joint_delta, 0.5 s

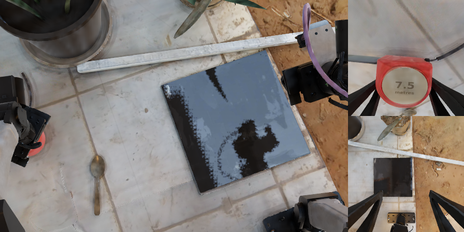R joints -14 75 90 -80 -7 -11, 274 -355 292, 43 1 -90, -1 -100 -2, 90. L joints -11 123 93 -58 -7 -58, 411 252 45, 6 11 -99, 73 -68 -3, 80. Camera 94 -8 1103, 23 -9 -97, -35 -94 0

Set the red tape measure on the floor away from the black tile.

L507517475563483492459
